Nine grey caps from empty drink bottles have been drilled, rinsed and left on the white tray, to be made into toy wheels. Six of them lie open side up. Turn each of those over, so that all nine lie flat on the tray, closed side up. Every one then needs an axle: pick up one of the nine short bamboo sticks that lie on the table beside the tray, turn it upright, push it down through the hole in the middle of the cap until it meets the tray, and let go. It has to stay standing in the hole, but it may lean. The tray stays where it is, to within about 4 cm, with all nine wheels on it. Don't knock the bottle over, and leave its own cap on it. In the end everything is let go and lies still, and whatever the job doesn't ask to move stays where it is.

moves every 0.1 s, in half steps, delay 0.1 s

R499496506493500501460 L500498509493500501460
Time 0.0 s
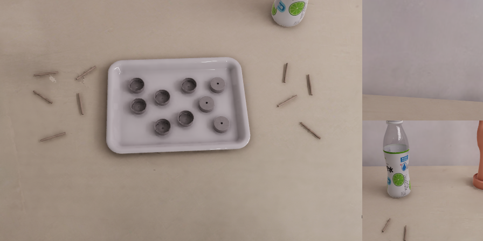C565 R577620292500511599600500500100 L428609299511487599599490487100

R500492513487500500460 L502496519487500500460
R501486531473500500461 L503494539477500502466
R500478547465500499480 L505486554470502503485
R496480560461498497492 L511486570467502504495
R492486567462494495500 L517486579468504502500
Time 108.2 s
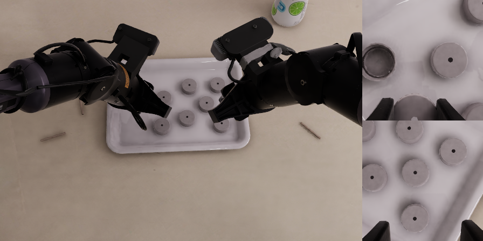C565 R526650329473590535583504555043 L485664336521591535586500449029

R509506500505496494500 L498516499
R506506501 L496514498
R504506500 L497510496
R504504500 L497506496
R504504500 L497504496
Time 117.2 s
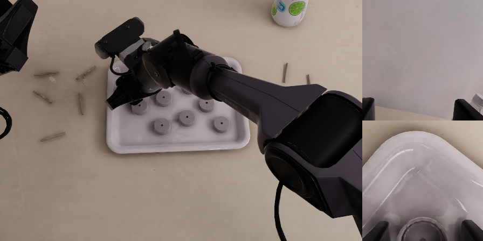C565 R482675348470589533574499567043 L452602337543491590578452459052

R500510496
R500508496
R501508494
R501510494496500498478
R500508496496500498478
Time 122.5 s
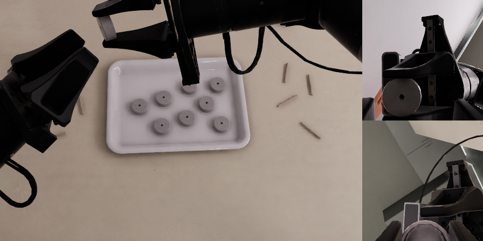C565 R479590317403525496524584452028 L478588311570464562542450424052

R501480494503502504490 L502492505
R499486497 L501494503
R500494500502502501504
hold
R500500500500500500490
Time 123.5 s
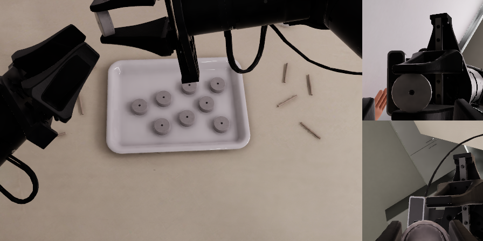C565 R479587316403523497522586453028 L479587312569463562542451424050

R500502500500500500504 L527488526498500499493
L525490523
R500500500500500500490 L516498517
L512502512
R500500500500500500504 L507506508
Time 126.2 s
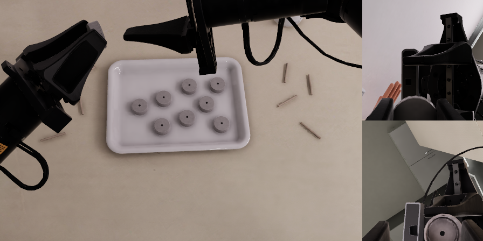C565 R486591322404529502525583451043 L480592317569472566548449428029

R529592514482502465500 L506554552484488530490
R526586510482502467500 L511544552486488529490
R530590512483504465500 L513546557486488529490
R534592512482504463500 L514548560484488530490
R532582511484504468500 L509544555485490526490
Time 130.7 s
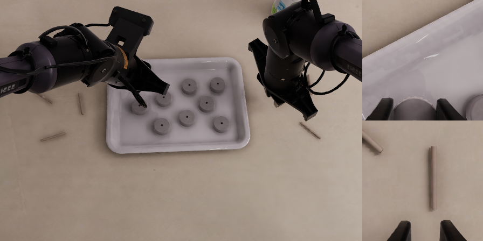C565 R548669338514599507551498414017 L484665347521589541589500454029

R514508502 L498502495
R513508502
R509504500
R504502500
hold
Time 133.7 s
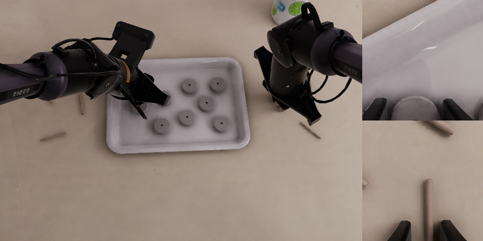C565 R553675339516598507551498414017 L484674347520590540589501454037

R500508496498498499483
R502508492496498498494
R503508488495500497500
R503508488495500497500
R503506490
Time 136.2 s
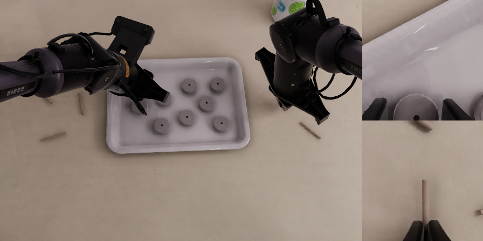C565 R553671336518598503557493418002 L483670347520590539589501454037

R445448522526456515498 L500444482487500498500
R440460522528454516498 L503450475484502497500
R439466522530452516498 L506464469480506495500
R438464523532452517498 L508474469478506494500
R439462522532452516498 L511480468479508492500
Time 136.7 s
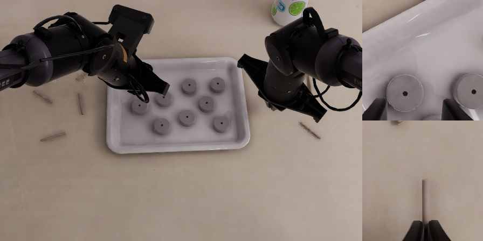C565 R545669334509598515580502440002 L484662342521593529588494453037

R439460522532454516498 L513480468480508490500
R438456519535454515498 L517478468481508489493
R438454519535454515498 L519476469481510489493
R439452517536454513498 L521474470482510487500
R439450517536454513498 L523474471484512488500
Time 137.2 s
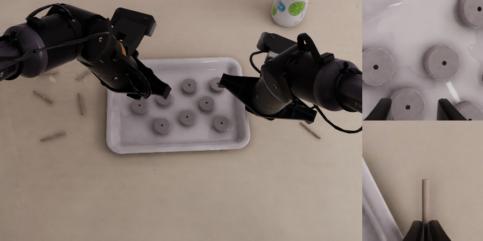C565 R537670333498596527595511469002 L487661336528595515585483451030

R439448515539454512498 L525474472485512486500
R440446514539454512498 L525472470485512484500
R441444512540456513498 L525470470485512484500
R442442510540456513498 L527468471486512482500
R443440508541458511498 L528466474486514482500
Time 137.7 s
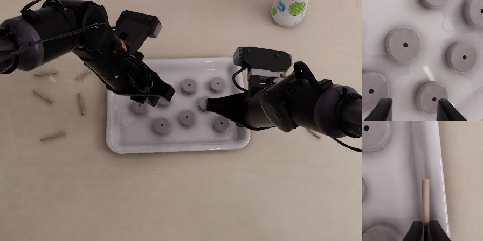C565 R530670329485591538599515503002 L491658331536593503580471448030

R444438506544458510498 L528464474489514481500
R446434505544458510498 L528462474489514481500
R447432504547456509498 L528462474489514481500
R448430502548456507498 L528460474490516480500
R450430498548458507498 L527458475490516480500
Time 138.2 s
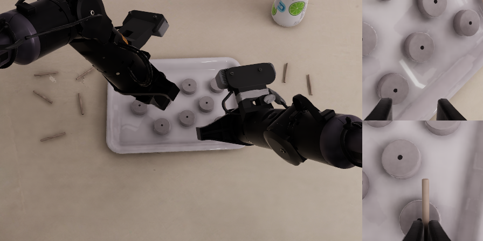C565 R524667325472584547593512534002 L496653327546589494573458446030

R453428497548460505498 L527458475492516479500
R457426497549464508498 L527456475492514479500
R460422496549464508498 L529456476492514479500
R461420494551464509498 L529454476493516477500
R461418493552464507498 L529454476493516477500
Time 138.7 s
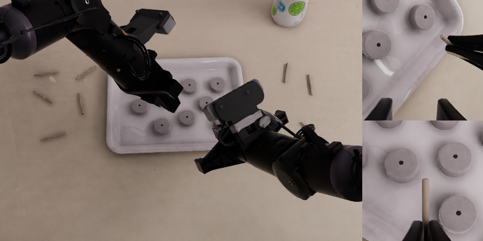C565 R519663319460574554581501559002 L500648323555582486563447443030

R463418489555464506498 L530458474493516477500
R469420492550470506498 L534466472495516478500
R470424497545476508498 L534472470494514480500
R475430506536484508498 L530480474494512484500
R479434512530490512498 L526490475494510488500
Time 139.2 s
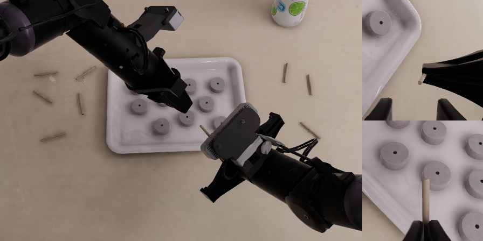C565 R516658314450564559566484574002 L505643320564574480553439441030

R480438515525494512498 L522498473495510491500
R480440515523496513498 L522502473496510494500
R480440515523496513498 L520504472495510496500
R481442516520498514498 L516504476495508496500
R482442518517500515498 L515506478495506496500
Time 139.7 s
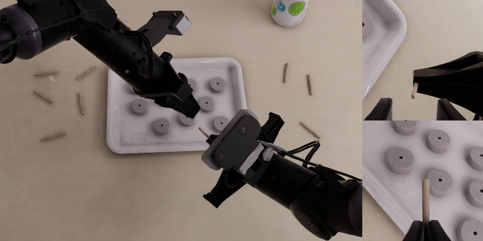C565 R516657313448561560563480575002 L507643318565573477550437440030

R483444521515502514498 L515508478495506496500
R483444521515502514498 L514506480497504496500
R482446520515502514498 L512502484
R482446520515500514498 L511498487
R485454517515500511498 L508496488
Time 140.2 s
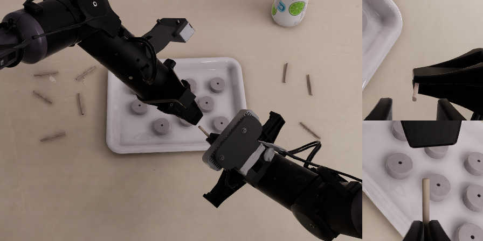C565 R515654314447558562563479574002 L509645317565572476549436441030

R489468515509500509498 L508496488
R492482507505500504498 L509496486497504496500
R496492505 L508496488
L504498491
L501498494
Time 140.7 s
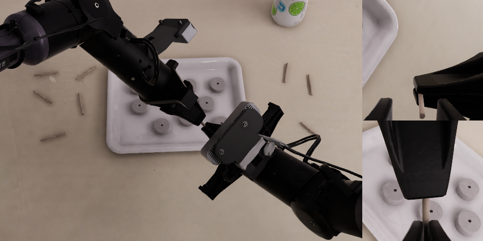C565 R513650316444553564564478574002 L510645316566571476548436441030

L500500496
hold
hold
hold
hold
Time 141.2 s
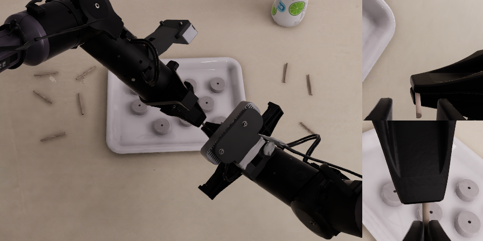C565 R513650316444553564564478574002 L510645315566571475548435441030

hold
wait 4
L503502499
L505504498
L504504500
hold
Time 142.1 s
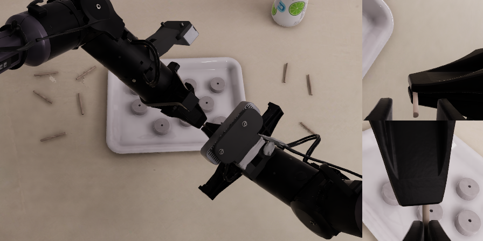C565 R513650316445553564564478574002 L510645315565571474547435441030

hold
hold
L500500504502500501470
L501500503502500501470
L501500503502500501484
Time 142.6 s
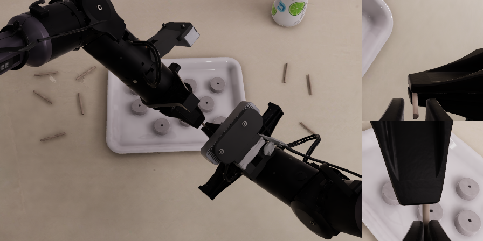C565 R513650316445553564564478574002 L510645315565571474547435441002

hold
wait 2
R500500500500500500515
R500500500500500500515
R500500500500500500511
L498498504
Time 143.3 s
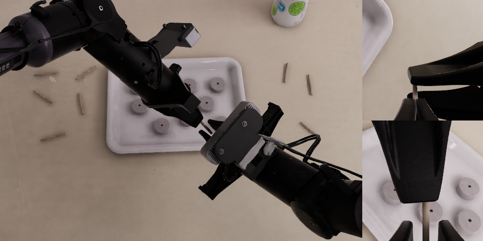C565 R513650316445553564564478574016 L510645315565571474547435440003

L498498504
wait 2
R515492492 L485494513
R528484483499502497500 L472488522501498503498
R553496501494510488500 L470500526507498514498
R572516521488516479500 L474514523511496523498
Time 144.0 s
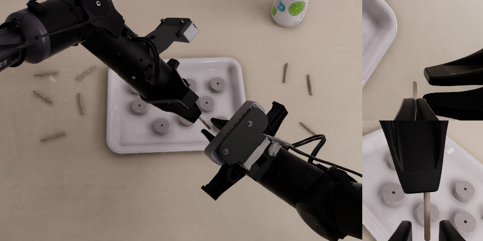C565 R516647315446553565565478573016 L508644318564573476549438439003

R565524527488516479500 L483518516509498522498
R566524534488516479500 L495520515514496522498
R568524539486518478500 L502522519517496524498
R567524541486518478500 L504524520518496522498
R573528537482518478500 L508522526520494523498
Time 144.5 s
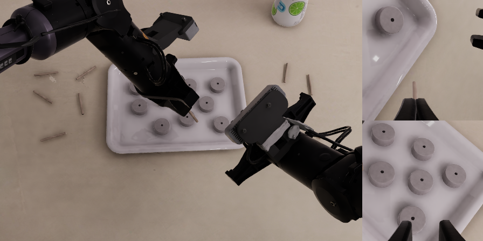C565 R528651321461564566569474567016 L506648321552584483558451435003

R579534534479518479500 L510520529524494520498
R576534527478516481500 L510516529523494518498
R578534522474514481500 L516510532525494517498
R583534517470512479500 L520506536530492516498
R572530512473510483500 L520502532527494513498
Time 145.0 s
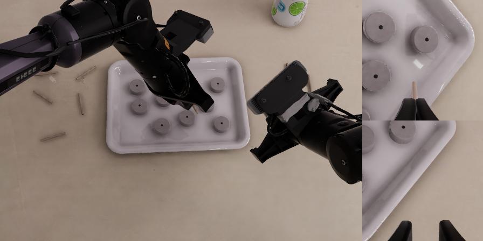C565 R545655328479578559574474561016 L508652327539592500567472431003

R575532505468508483500 L528496538533494509498
R580534499461508484500 L537490544539494507498
R581532488454504485500 L549498555543494503498
R575528478451500487500 L560506560544496501498
R548522479464498492500 L543508545531498499498
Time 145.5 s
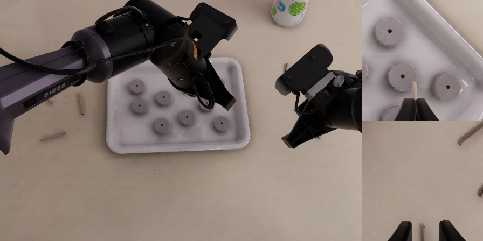C565 R560659328490591539575481564016 L516653336533591525570494429003

R539518474466496497500 L527524535519498498498
R535514473465494499500 L512534530510500498498
R532512475467494500500 L509534527508500497498
R525522476472494502500 L503526521
R519532478477496502500 L499516515
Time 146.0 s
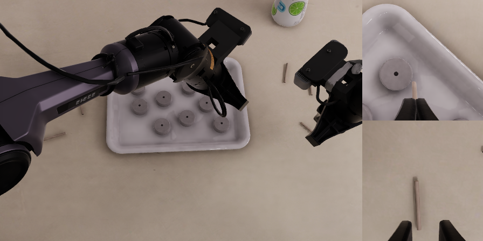C565 R566661325490597520572493569016 L520659341534588532570500428003

R516536481480496504500 L497512512
R514534485483496503500 L493512510
R511524487488498501500 L492510507
R507522490493500501500 L492508507
R504524491493500501500 L493506505
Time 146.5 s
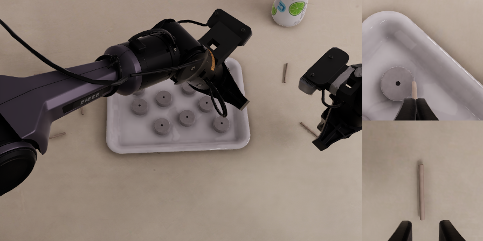C565 R568665323488598513571499571016 L521660342534588533570500428003

R504528491 L493506505
R504530491 L493504505
R506524492 L493504505
R506520492 L494504504
R506516492 L496504500
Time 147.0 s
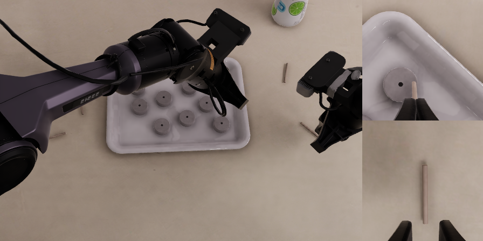C565 R568667323487599511570501571016 L520661343534588534570500429003

R506514492 L496502498
R506514492
R506514492
R503510493
R502506496
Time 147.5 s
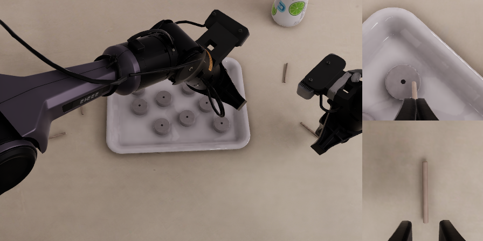C565 R568669322487599510571502571016 L520661343534588533570500429003

hold
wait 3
R495514506 L498500508500498500498
R489526510501498498500 L495502515
R488522512 L496502513
R491520509 L497506512500496500498
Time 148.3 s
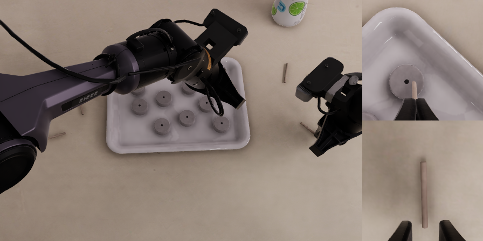C565 R568672322488599509571502571016 L519661344533588534570500429003

R493518505 L500508509
R496518505 L501508507
R495518502 L503510504
R496514500 L504510502
R496510500 L502512501
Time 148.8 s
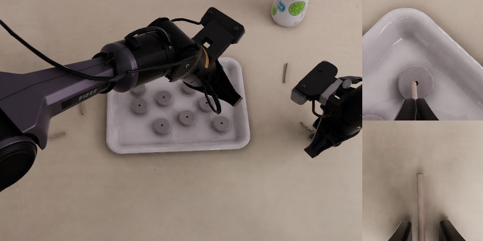C565 R568675323488599510571501570016 L518662345533588534571501429003

R494508499 L499516497
R495508497 L497518496
R495508496500498500484 L495518496
R495508496500498500483 L497516496
R495508493497498501495 L499516497
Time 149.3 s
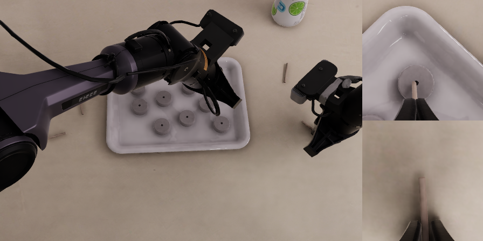C565 R568676324488599512571500571002 L518664344533588535571501429003

R495508491 L501514498
R495508491 L500518500
R497506492 L500518500
R497506492 L499518497
R497506492 L499518497
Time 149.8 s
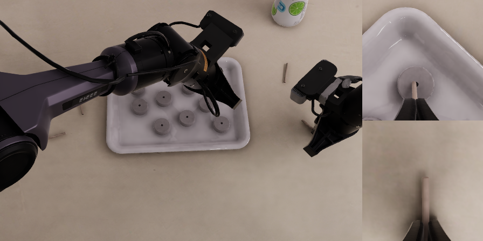C565 R568676324488598512571500571002 L518664345534587535571501429003

R497506492 L497518496
R496506494 L497518496
R498504495 L497518496
R498504495 L497516496
R498506495 L497516496
R498506495 L495516496
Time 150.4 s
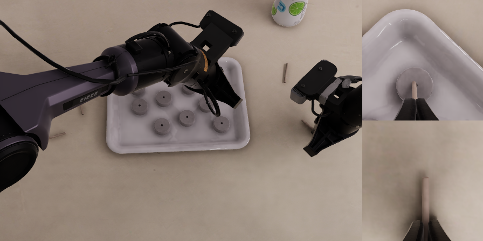C565 R568676324488598512571500571002 L519664345535587536571500430003

R498504495 L495514496
R498504495 L495514496
R498504495 L497504496
R498504495 L500492500
R498504495 L500494500
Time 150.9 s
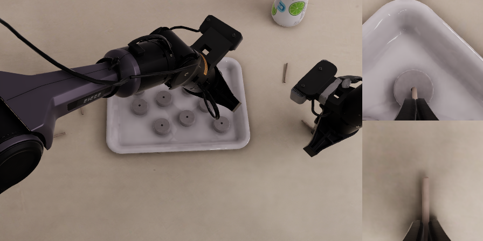C565 R568676324488598512571500571002 L518666344533588534571500430003

R498504495 L498494499
R498504495 L500494500
R498504495 L500494500
R498504495 L500494500
R498504495 L500494500
R498504495 L500494500
R498504495 L501494503
R498504495 L501496503
R498504495 L502496501
R498504495 L502496501
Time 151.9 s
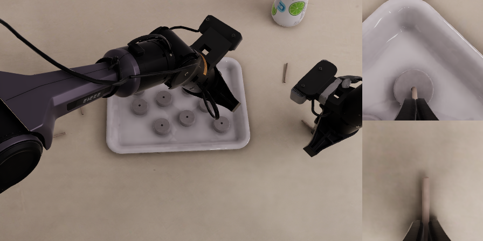C565 R568676324488598512571500571002 L518666344533588534571500430003

R498504495
R498504495
R498504495
R498504495
R497488496 L502502501
R496470498 L504506502
R491442505504500500498 L501504503
R487416514512502497498 L501504503
R492418525520504496498 L501504503
R485432540533508496498 L504504502501502498514
R475446548542510496498 L504504502501502498510
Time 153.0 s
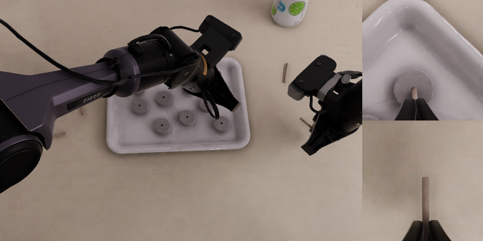C565 R564668323488598513572499570002 L518666344533588534571500430005

R459456549552508498498 L500488500501500498506
R448460553558508503498 L497474496
R435458547557502510498 L475456492492496498500
R426454540557498514498 L452440488485494499500
R442452534545498513498 L454448489485494499500
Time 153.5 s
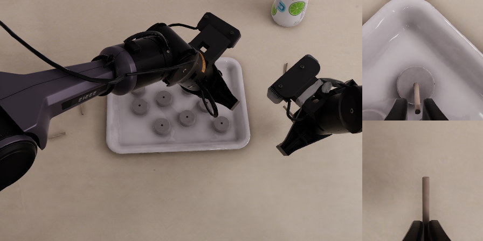C565 R553667327488591540574481565002 L515662344532589532572499431012

R437448525541496515498 L443466488479494497500
R427444518540492519498 L436482485471492495500
R430446515538490518498 L440490482471494495500
R424442506536488522498 L449488478470496492500
R420440500534488525498 L459484469470498488500
